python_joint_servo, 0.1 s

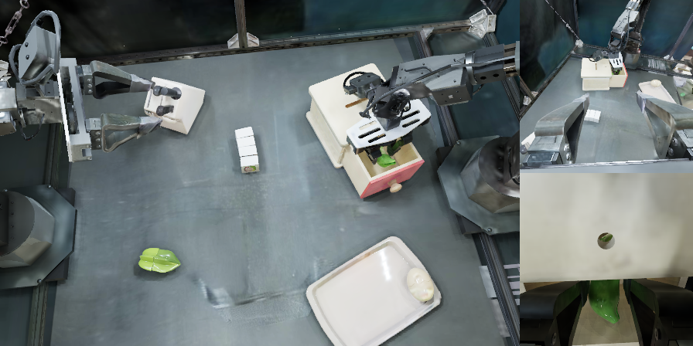R joints -22 -10 46 2 58 51, 72 -250 68, -6 -7 -100, 29 -95 5, 30. L joints 8 -45 45 10 18 -18, 59 142 339, 18 -94 -30, -97 -22 11, 63. Camera -289 15 832, 42 -3 -91, -11 -99 -2
right.servo_j([-0.378, -0.177, 0.800, 0.036, 1.014, 0.899])
right.gripper.move(0.030)
left.servo_j([0.142, -0.786, 0.778, 0.180, 0.317, -0.307])
left.gripper.move(0.063)

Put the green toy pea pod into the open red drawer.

right.servo_j([-0.366, -0.171, 0.819, 0.026, 0.983, 0.913])
right.gripper.move(0.043)
